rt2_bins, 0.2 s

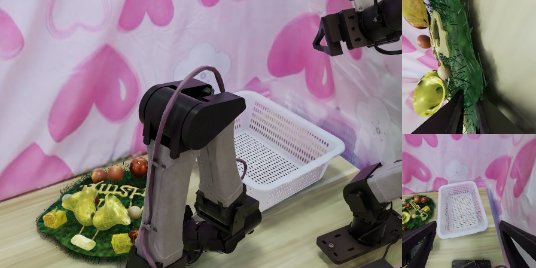R 154 -219 390, 80 0 -60, 0 -100 0, 90. L 202 134 11, 78 40 -48, -43 -21 -88, 12. Camera -502 380 752, 75 -36 -56, -44 -90 0

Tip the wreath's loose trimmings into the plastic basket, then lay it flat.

0 128 128 128 128 128 128 0 125 137 159 142 127 127 255
